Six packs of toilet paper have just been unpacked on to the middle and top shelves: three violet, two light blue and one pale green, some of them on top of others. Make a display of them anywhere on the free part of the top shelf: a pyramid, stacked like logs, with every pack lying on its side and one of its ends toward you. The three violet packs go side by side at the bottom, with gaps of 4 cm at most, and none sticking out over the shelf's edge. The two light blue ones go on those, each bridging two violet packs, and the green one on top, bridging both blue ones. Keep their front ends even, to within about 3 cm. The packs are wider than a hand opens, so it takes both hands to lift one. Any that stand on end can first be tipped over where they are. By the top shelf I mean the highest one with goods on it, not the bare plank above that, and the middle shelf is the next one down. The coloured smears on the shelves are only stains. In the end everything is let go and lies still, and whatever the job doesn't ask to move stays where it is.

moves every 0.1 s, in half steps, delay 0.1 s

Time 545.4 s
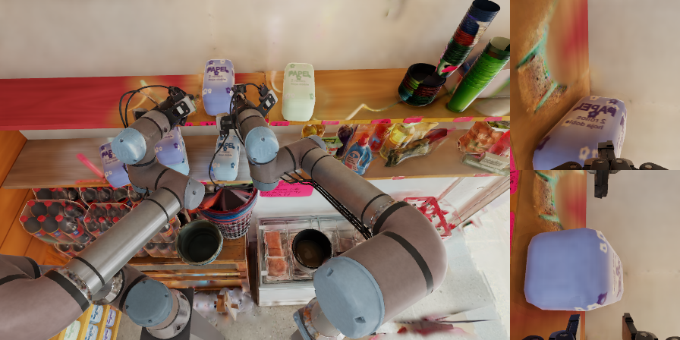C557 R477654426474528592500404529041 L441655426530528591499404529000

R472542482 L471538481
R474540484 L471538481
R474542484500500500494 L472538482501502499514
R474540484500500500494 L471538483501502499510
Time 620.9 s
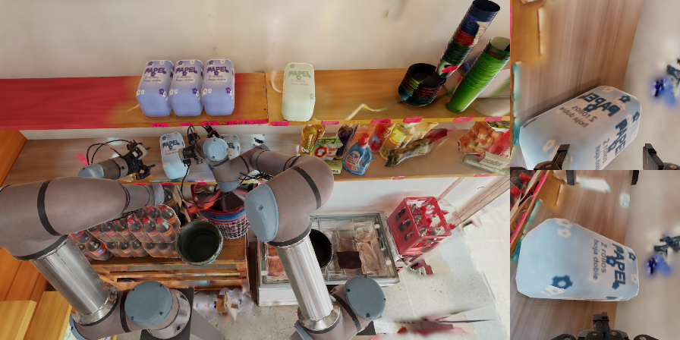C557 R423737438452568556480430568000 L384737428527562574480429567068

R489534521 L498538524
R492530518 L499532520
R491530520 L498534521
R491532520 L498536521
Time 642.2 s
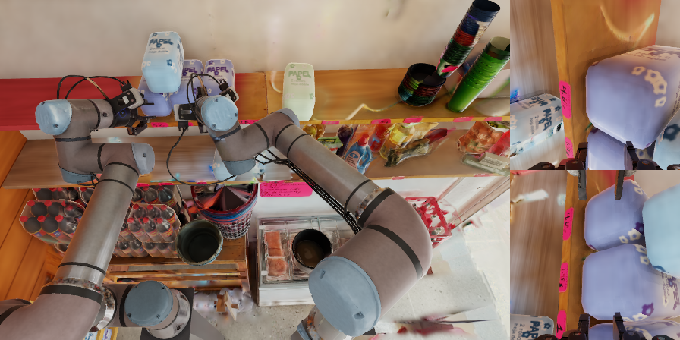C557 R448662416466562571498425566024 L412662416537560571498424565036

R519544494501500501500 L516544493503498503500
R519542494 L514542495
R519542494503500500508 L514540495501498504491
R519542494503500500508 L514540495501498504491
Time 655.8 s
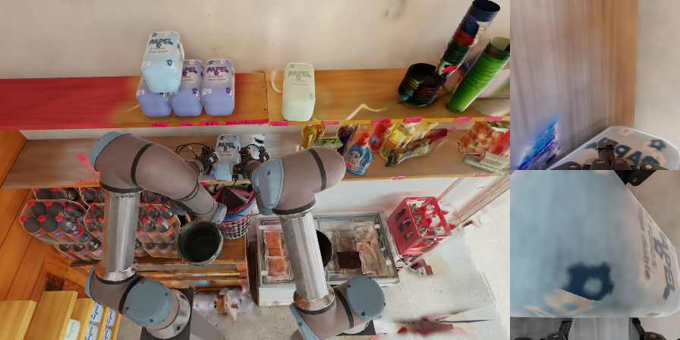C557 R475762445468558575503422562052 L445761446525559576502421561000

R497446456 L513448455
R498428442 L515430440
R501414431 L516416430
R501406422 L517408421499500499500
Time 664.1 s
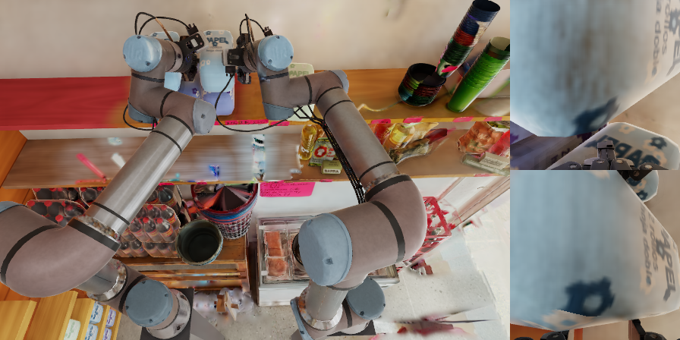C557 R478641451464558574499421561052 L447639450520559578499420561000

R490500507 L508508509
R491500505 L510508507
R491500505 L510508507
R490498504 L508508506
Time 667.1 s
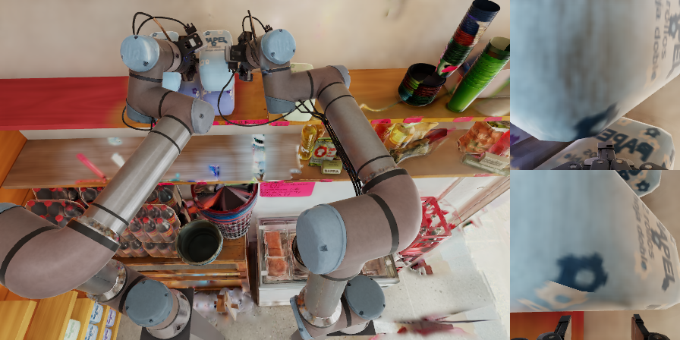C557 R478643456463561570499424565062 L447638448521559578498421561000

R500500508489496500500 L501474458
R500500508489496500500 L501474458
R500500508489496500500 L503474456500496500500
R498500510489498500500 L501474455
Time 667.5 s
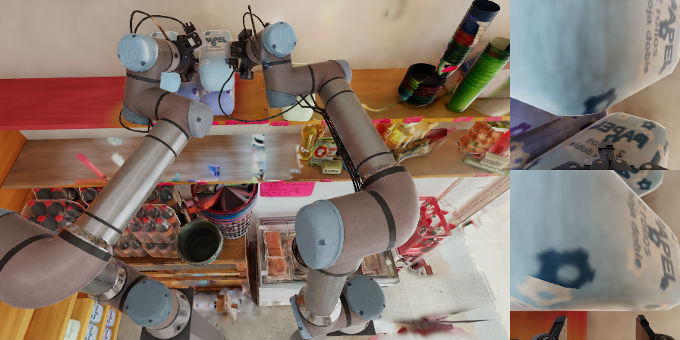C557 R478643456462563567498427568065 L447635444519560578498421561000

R498500507492498500500 L500480465
R498500507492498500506 L503480465
R498500507492498500506 L503480465
R498502507492498500506 L503478462500498500500
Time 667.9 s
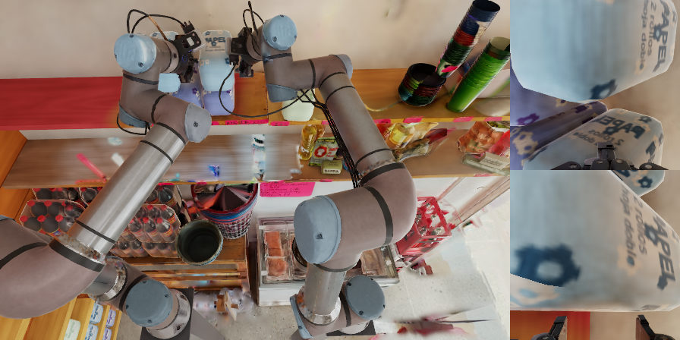C557 R478643457461566564497430571065 L447632439519559578497421561000

R498502507492498500506 L503476459
R500502508492496500500 L503476456500496500500
R500500508492496500500 L503474456
R500500508490496498500 L503474456
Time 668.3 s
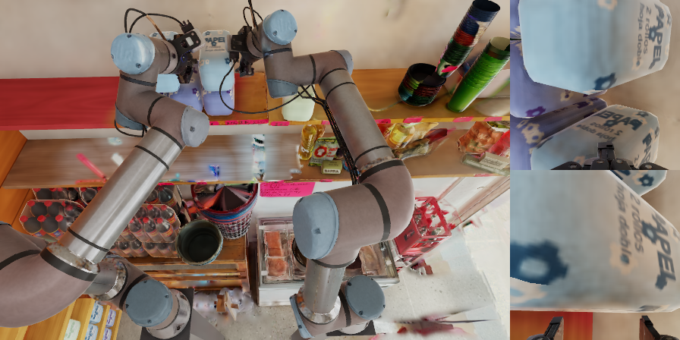C557 R478643458461569561496432573071 L447629435518559579496421561000

R498500510489496500500 L503474456499496501500
R498500507492498500500 L503480465
R487500504 L491484473
R474500502 L478488479
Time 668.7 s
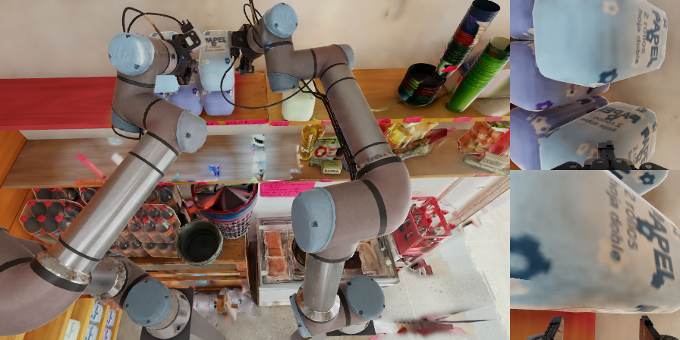C557 R478644459460571558495435576071 L448626430517560579496421561000

R465498500 L467490485
R456498500 L458492487
R452498498 L454494489
R456498497 L458496490
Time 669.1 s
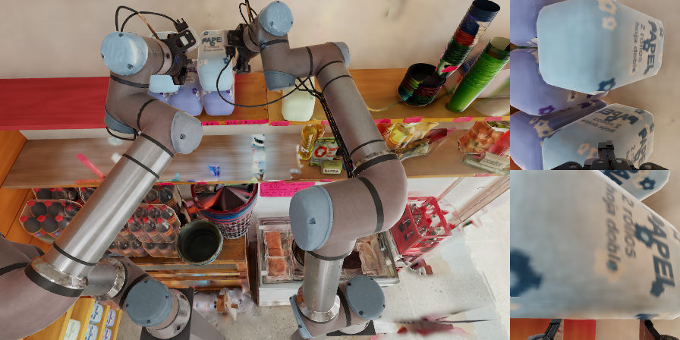C557 R474644460460572557495436576071 L445625429516560579495421561000

R456500497 L458498490
R455500499 L457498489
R452500498 L457498489
R452498498 L454498489
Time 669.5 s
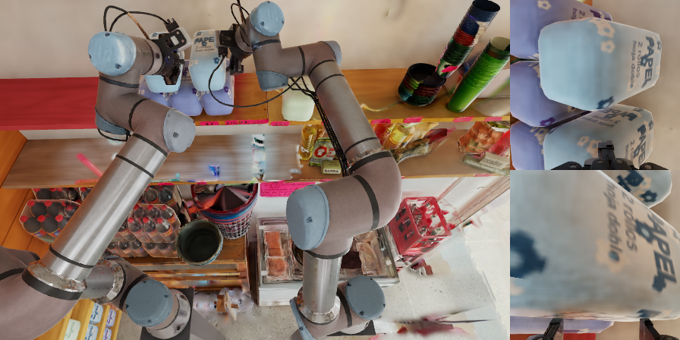C557 R468644459460572557495436576071 L439624428516560579495421561000

R451498497 L454498489
R456498497 L458498490
R465498497 L466498490
R470500498 L473500492
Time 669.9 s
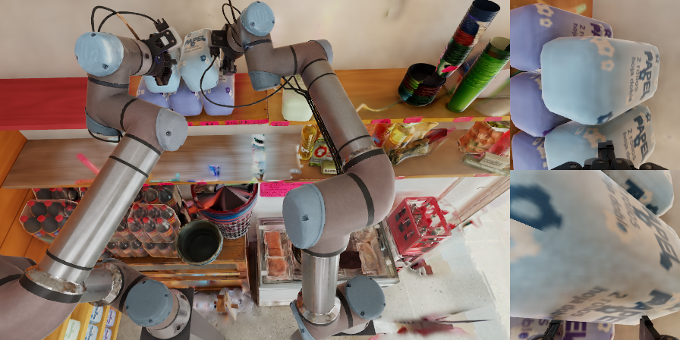C557 R463644459460572557495436576071 L434624427516560579495421561000

R480500499 L483500494
R487498498 L490500495
R500496494 L495498491
R509492489 L498496486
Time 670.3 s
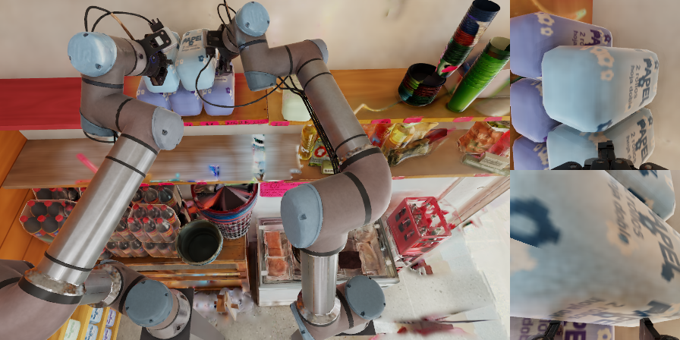C557 R461644459460572557495436576071 L432624426516560579495421561000

R514476462 L498478460
R516460435 L499464435
R517444413 L500450412
R517436399 L499438397
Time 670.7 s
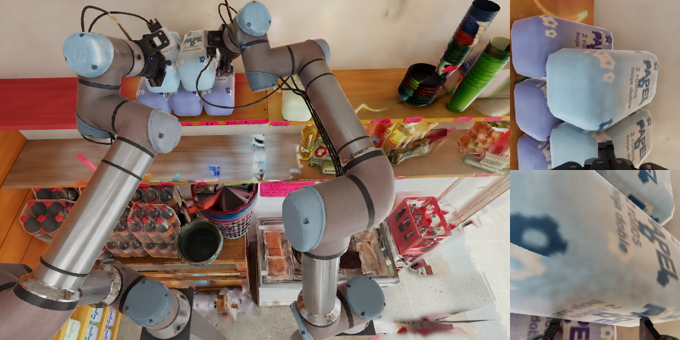C557 R462642456460572557495436577071 L432622422516560578496421561000

R511450418 L498450416
R509464442 L498466442
R505478465 L498480466
R502488482 L499490482
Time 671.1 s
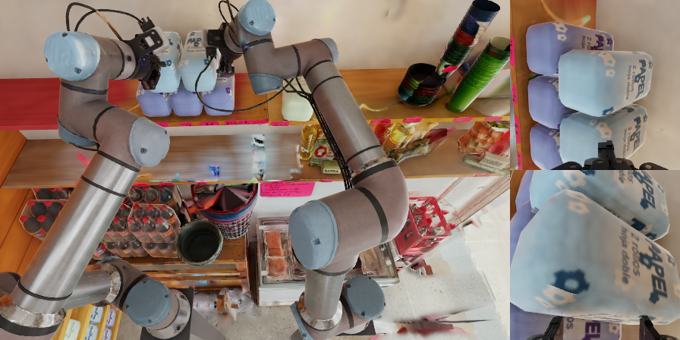C557 R464635446460572557495436577071 L432615412516560579496421561000

R502494490 L499494490
R500496494 L500498494
R502498496 L499498496
hold
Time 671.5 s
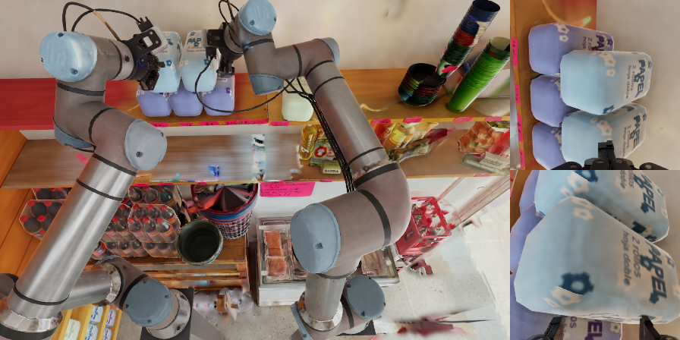C557 R464635444460572557495436577071 L431615411516560579496421561000

hold
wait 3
R510502499 L511504500501502499500
R523502498503502500500 L523506501
R534502495506502500500 L533508500504504499500
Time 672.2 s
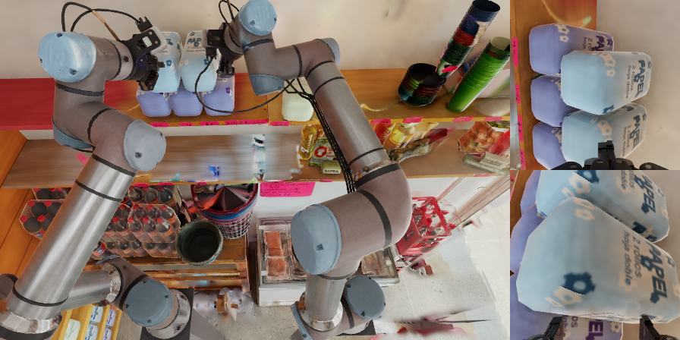C557 R464635444460572557495436577071 L432615411516560579496421561000

R543502493508502500500 L538510500506504500500
R546502490508502500500 L541510500507504499500
R547504492508502500500 L544510500507504499500
R548504490508502500500 L544510500507502499500
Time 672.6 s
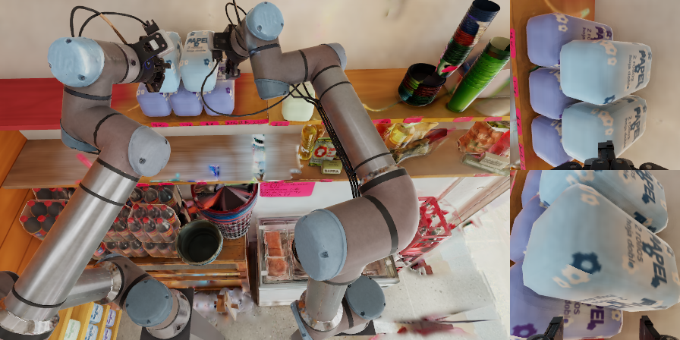C557 R470635443461570560496434575071 L436616411518558580496419559000

R546504490507502499500 L542508499506502500500
R546504490507502499495 L542510501506504500500
R546502490508504500495 L541512506506504500500
R547502492510504499495 L541516508506504497500
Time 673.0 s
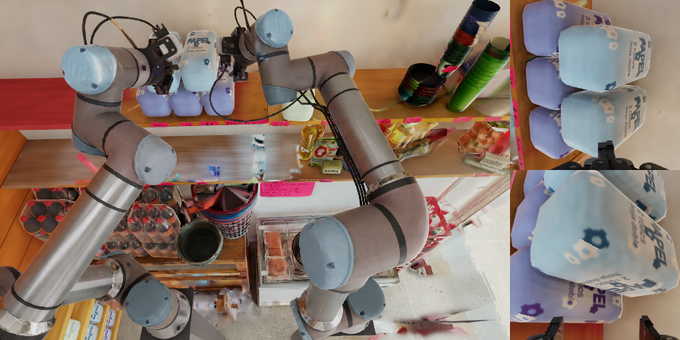C557 R475636442462568562496432573071 L442617411519556581497418557000

R548502490510504499490 L542518510506506497500
R548502490510504499500 L542518513506506497500
R548502490510504499500 L542518513506506497500
R548502490510504499500 L543520514506506500500
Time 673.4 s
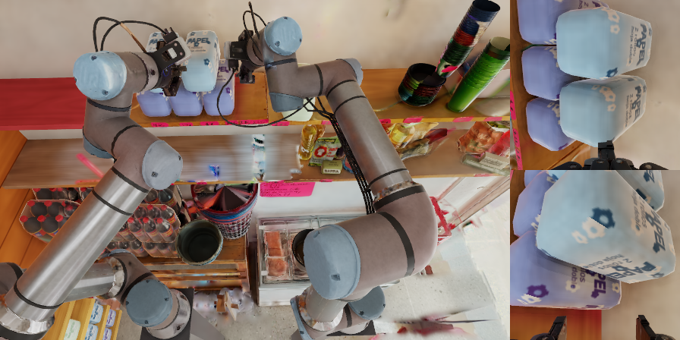C557 R481636441463566566497429570062 L446618412522553582497417555000

R547502492510504499504 L542520513506504500500
R547504492510504499500 L542520516506506500500
R547504492510504499500 L540522517506506497500
R547504492511504498500 L542522518506506497500
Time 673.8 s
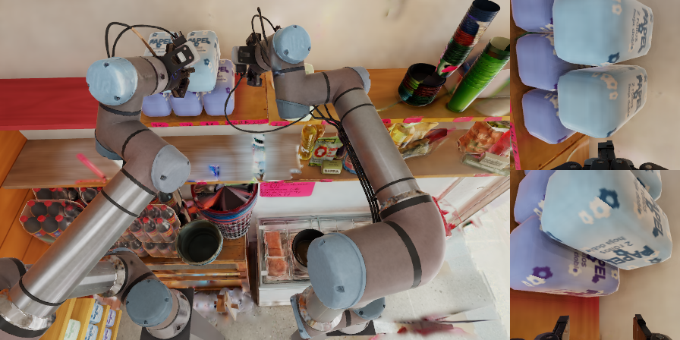C557 R487637440465563569498426567064 L451620413524551583498415553000

R548502490513504499495 L543524520506506497500
R548502490513504499494 L543524520506506497500
R548502490513504499494 L543524520506508497500
R548502490511504498494 L543524520506508497500
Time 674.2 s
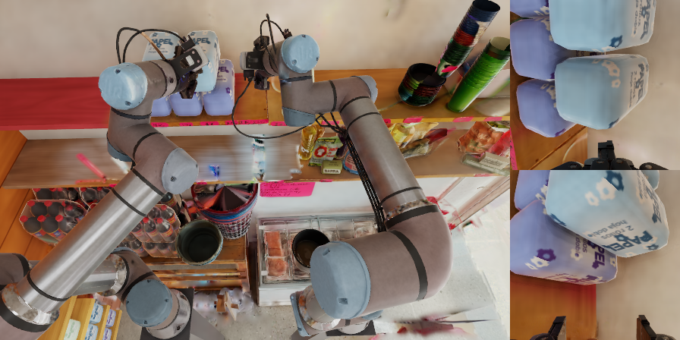C557 R492637438466560572499423563061 L456623416526548583498414551000

R547502492510504499500 L542524521504508499500
R546502490510504499494 L542524521504508499500
R546502490510504499494 L542526521504506499500
R546502490511504498494 L542526521506506497500
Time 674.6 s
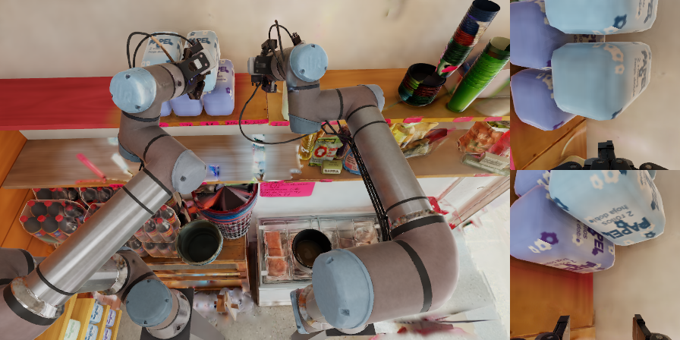C557 R498637437468557576500420560059 L461625418530546583499413549000

R546502490511504498490 L542526521506506497500
R546502490513504499500 L542526521506508497500
R546504490513504499500 L543524523506508497500
R546504490513504499500 L543524523504508499500
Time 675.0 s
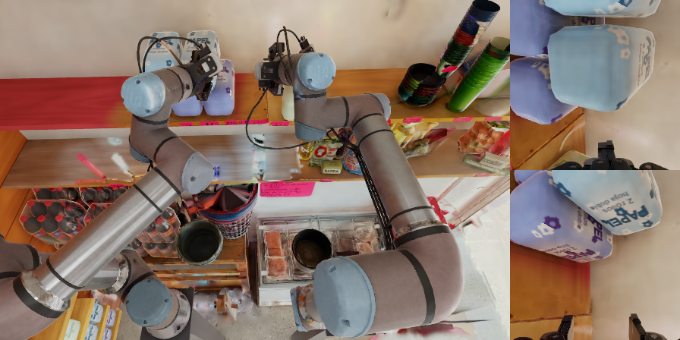C557 R504638436470554579500417556051 L466628421532544584499412547000

R546504490511504498500 L542524521504508499500
R546502490511504498500 L542524521504508499500
R546502490510504499500 L543524520504508499500
R546502490510504499500 L543524520506506497500
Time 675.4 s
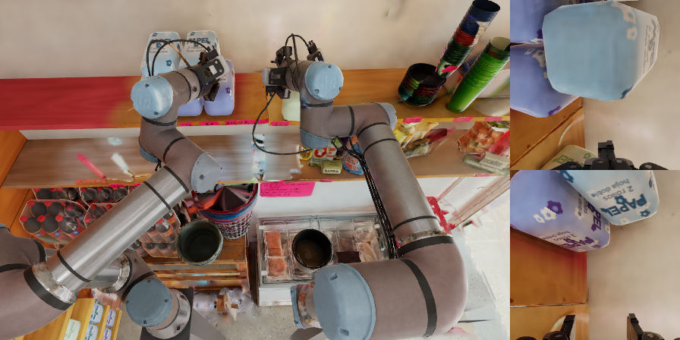C557 R508638435471550581501415553049 L470630423535542584500411545000

R547502492510504499500 L543524520506506497500
R547504492511504498500 L543524520506506497500
R547504492511504498500 L545524518506508497500
R546504490511504498500 L545524518504508499500
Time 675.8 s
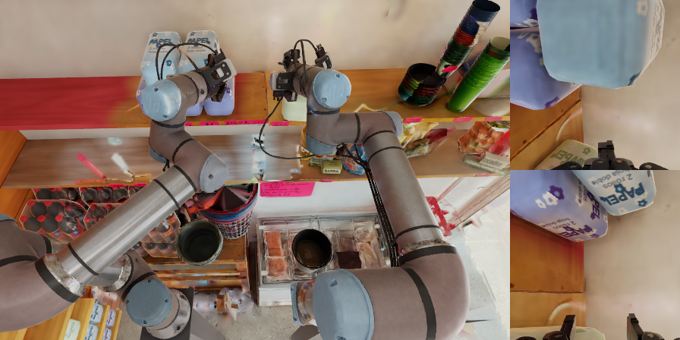C557 R515639433473547584501413549049 L475633426538539584500409543000

R546502490510504499500 L543524517504508499500
R546502490510504499495 L543522517504506499500
R546502490510504499495 L545522516504506499500
R546504490510504499495 L546522514504506499500
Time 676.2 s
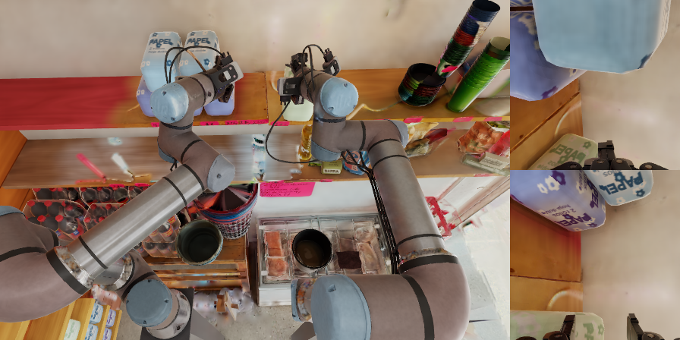C557 R520639432475543587501411545049 L480635428541537583501409541000

R547504489510504499490 L548520513506506497500
R547504489510504499500 L546520511506506497500
R548504490510504499500 L548520510507506499500
R548504490510504499500 L548520510506506500500
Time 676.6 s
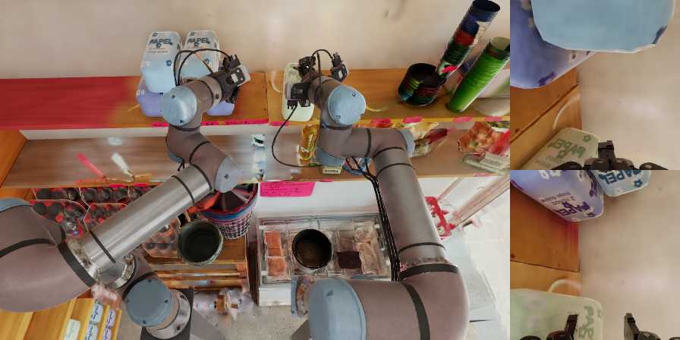C557 R526640431477540589502409541041 L486637429543535583501408538000

R546504490510502499504 L545520510506506500500
R546504490510502499500 L545518507506504500500
R546504490509502497500 L547516506506504500500
R546504490507502499500 L547514503506504500500
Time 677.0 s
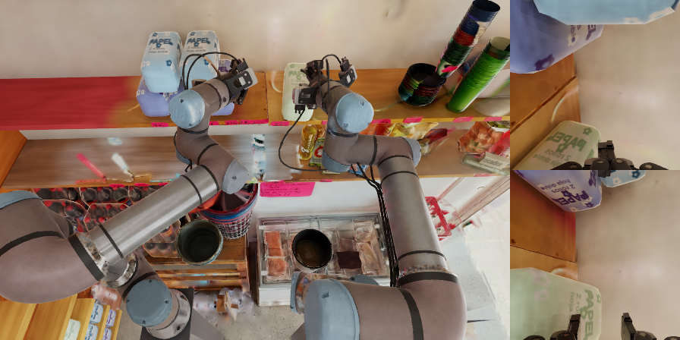C557 R531640430478536591502407538043 L491639430545533583501407536000

R546504490507502499500 L545512501504504499500
R543502490507502499500 L544512500
R538502491507502499500 L540512498504502499500
R536502491506502500500 L537510498
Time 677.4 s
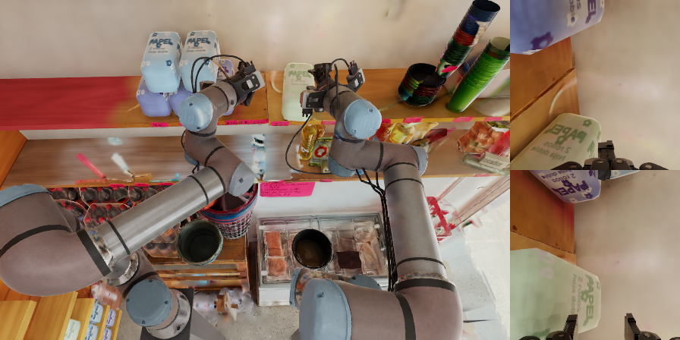C557 R537641428479534592502406535045 L496640430546531583502406534000

R533502494 L534508498504502499500
R530502494504502499500 L531508498
R527502494 L527508499503502500500
R523502495504502499500 L524508499
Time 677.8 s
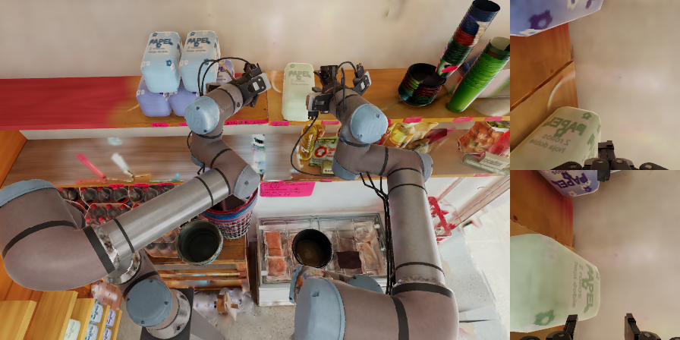C557 R541641428480532593502406533045 L500640430547529583501405533000

R520502495 L521508499503502500500
R519502496 L518506499
R517502498 L518506499
R516502496503500500500 L517506498503502500500
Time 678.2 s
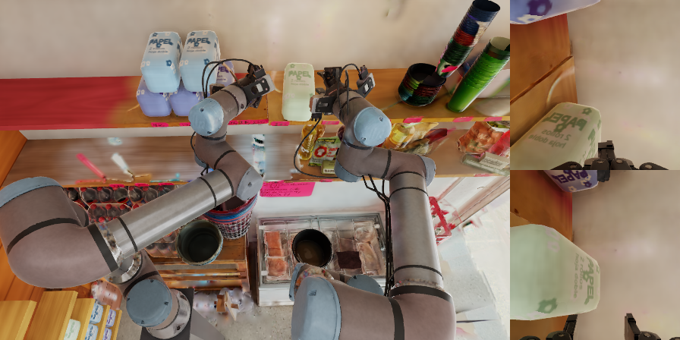C557 R543641427481531593502405532045 L503641430548528583501405532000

R514502498 L516506499
R513500499 L516506499
R511500498 L513506499
R510500499503502500500 L513506499
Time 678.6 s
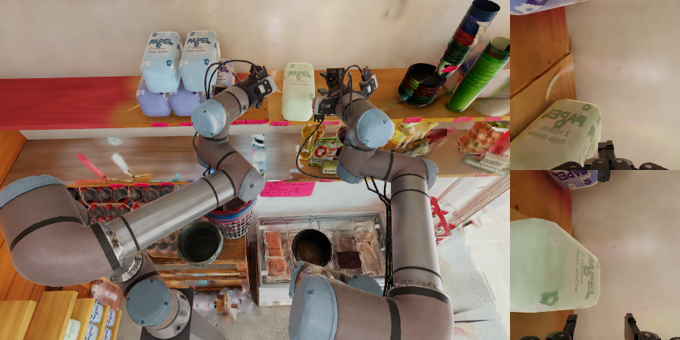C557 R545642427480530593502405531045 L504641430548527583501405531000

R510500499 L511506498
R510500499 L510504499501500501500
R510500499 L510504499
R510500499 L510504499
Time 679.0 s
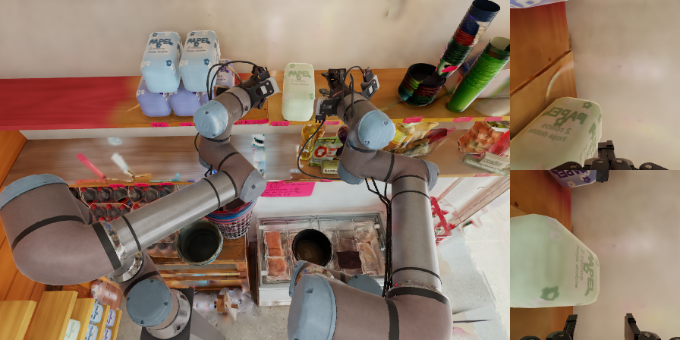C557 R546642427481530594503405531045 L505641429548527583502405530000

R509502497 L510504499
R509502497 L510504499
R507502499501500499500 L510504499503500500500
R507500499 L510502499
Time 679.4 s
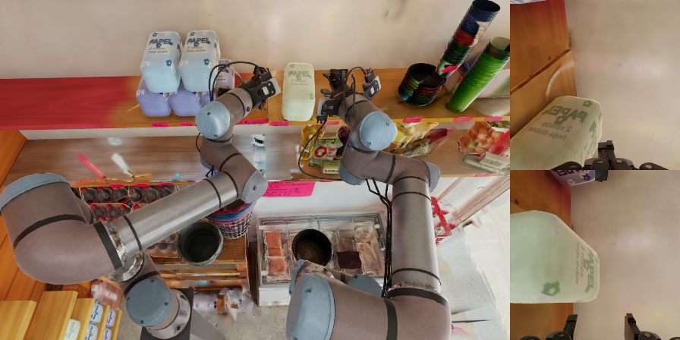C557 R547642426481529594503405530045 L506642429548527583502405530000

R507500499 L510502499
R507500499 L508504500
R506500500 L508506500
R504500499 L506506500
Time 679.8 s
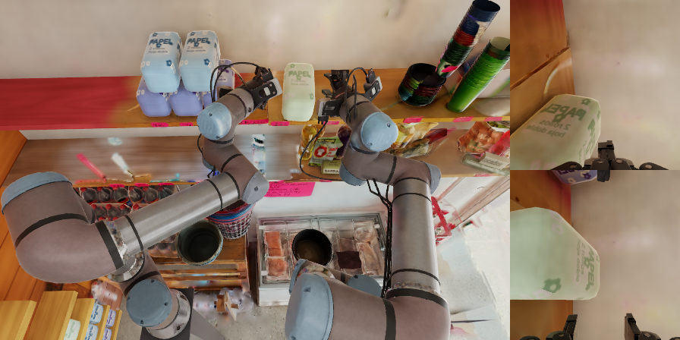C557 R548642426482529594503405530045 L507641429548526584502404529000

L503504500
L503504500
hold
hold
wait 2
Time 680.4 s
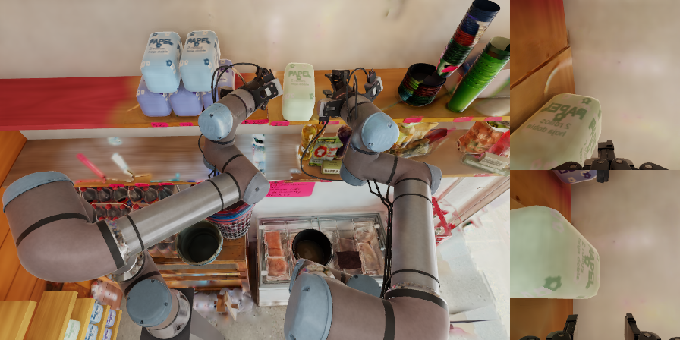C557 R548642426482529594502405530045 L508642429548526584502404529000

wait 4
R500510508 L501508507
R501518516 L504518516
R502528523 L506526521
R501534527 L508532526
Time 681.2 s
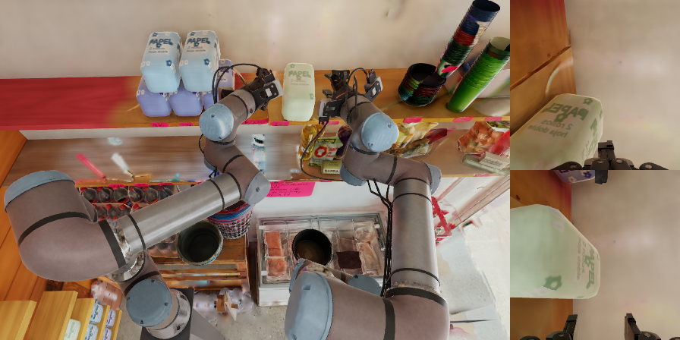C557 R548643427481529594502405530045 L508643430548526584502404529000

R501532524 L506530524
R501534524 L506532524
R501534527 L508534526
R501536527 L506536527
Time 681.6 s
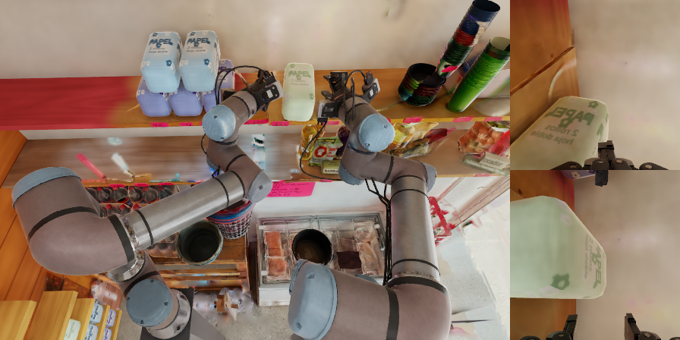C557 R548647430481529594502405530045 L509647433548526584502404529000

R500538530 L508536529
R502534526 L506532524
R499534525 L508532526
R499536525 L508532526
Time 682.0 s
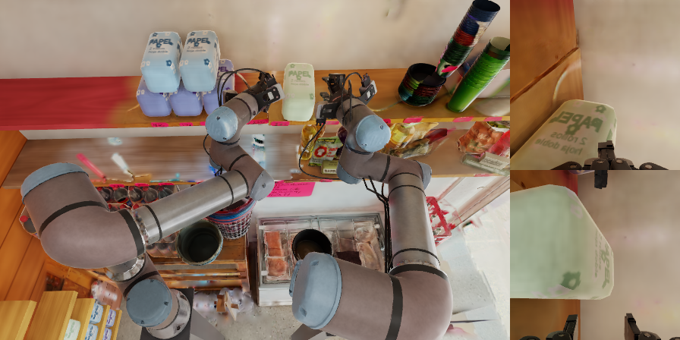C557 R548651433481529594502405530045 L510651436548526584502404529000

R498538527 L508534526
R499540528 L508534529
R499532523 L506528524
R499532523 L506528524
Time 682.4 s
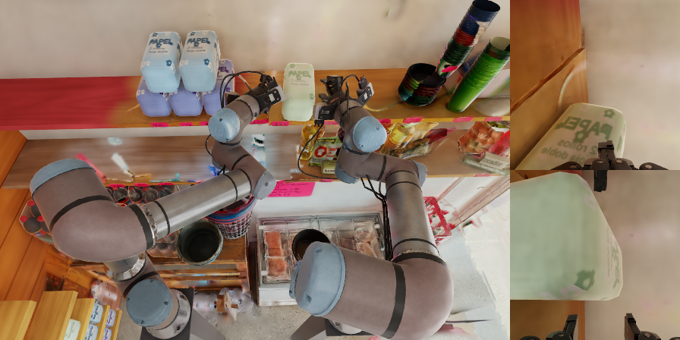C557 R548655436481529594502405530045 L511656439548526584502404529000

R499532523 L506528521
R499532523 L506528521
R499532523 L506528521
R498530521 L506526521
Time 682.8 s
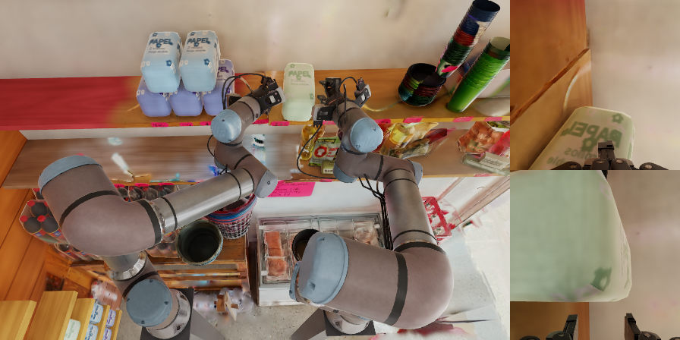C557 R548658439481529594502405530045 L512659442548526584502404529000

R498526518 L505522520
R497524517 L505520517
R498524516 L505518514
R497522514 L505516514
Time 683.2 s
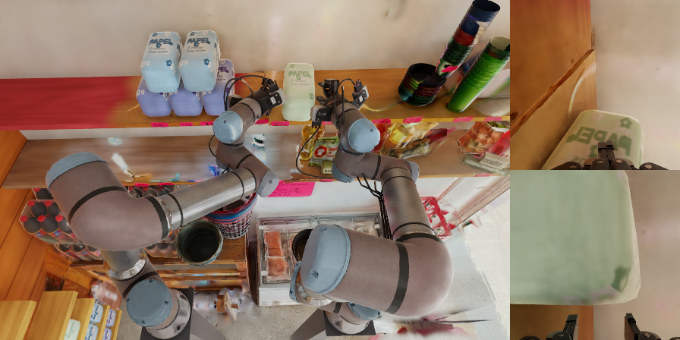C557 R548662441481529594502405530045 L512663444548526584502404529000

R498520513 L505516511
R497518511 L505514511
R497516511 L504512510
R498514510 L504510510
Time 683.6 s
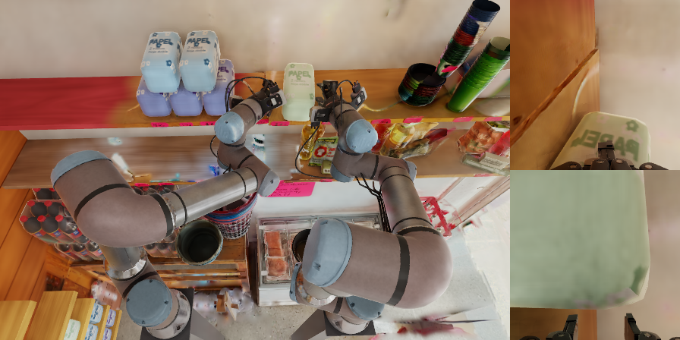C557 R548664443481529594502405530045 L513665445548526584502404529000

R497514508 L505508509
R496512507 L505506509
R496510507 L505506506
R494510505 L505504506
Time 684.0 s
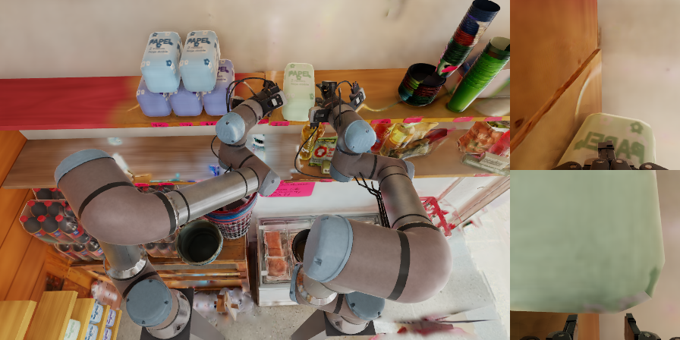C557 R547665444481529594502405530045 L513666446548526584502404529000

R494508505 L505504506
R494508505 L505504506
R494506505 L507502504
R494504503 L507500502
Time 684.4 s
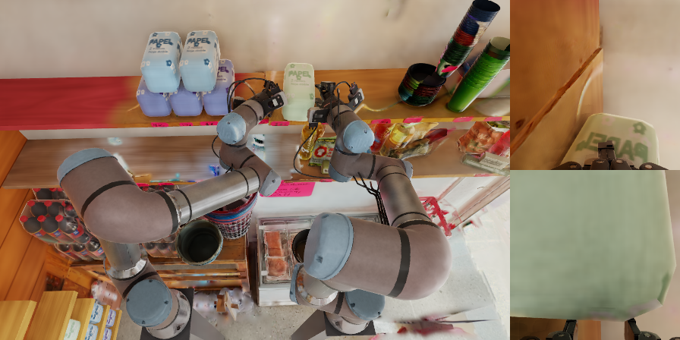C557 R547666444481529594502405530045 L514667447548526584502404529000

R494502503 L508500500
R493500501 L508498500
R491500503 L508498500
R491500503 L508498500
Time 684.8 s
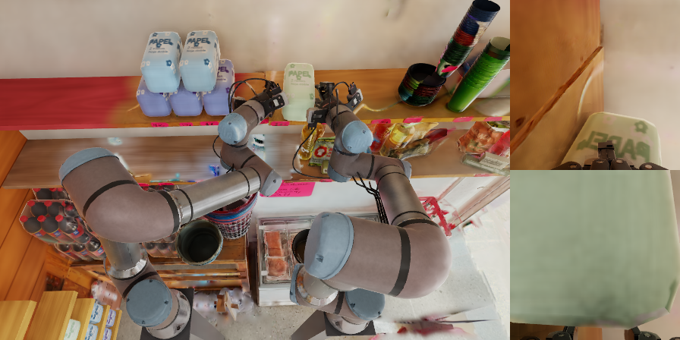C557 R546667444481529594502405530045 L515667447548526584502404529000

R491500503 L508498500
R491500503 L510498499
R490500501 L510498499
R492500500 L510498499
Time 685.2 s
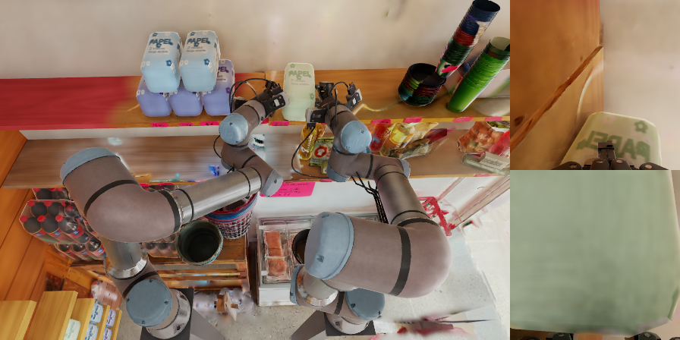C557 R546667445482529594502405530045 L515667447548526584502404529000

R492500500 L509498497
R492500500 L509498497
R492500500 L510498496
R492500500 L510498496
R492500500 L510498496
R492500500 L510498496
R492500500 L510498496
R483490499 L500488494
R475482496 L492480494
R458464493 L475462491
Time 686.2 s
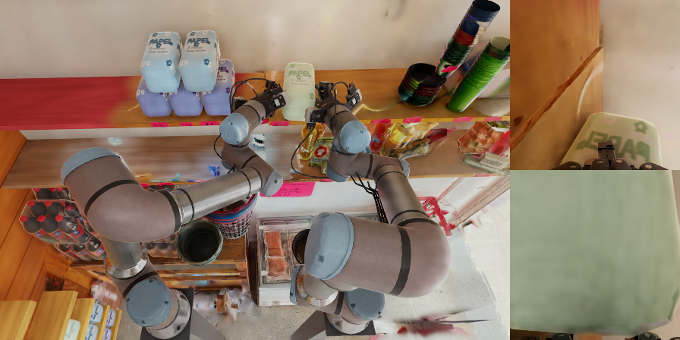C557 R545667445483529594502405530045 L515667447547526584502404529000

R444448490503496500500 L459446486
R427430486 L444428481
R416420486 L431418479
R409410484 L424408478
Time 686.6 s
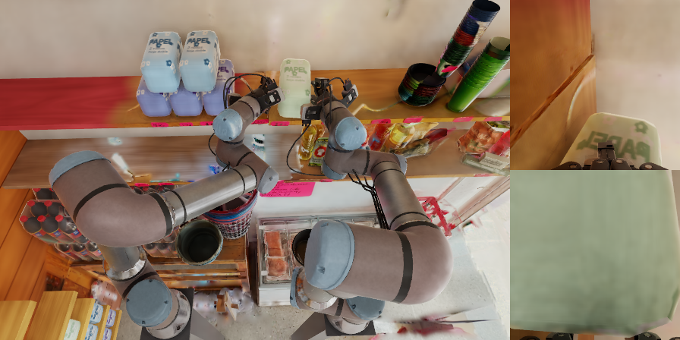C557 R539660444482528594502404529045 L509661446547526584502404529000

R403406484 L420404476501500499500
R402404483501496501500 L417402476
R400404481 L417402476
R402402480501494501500 L417400476
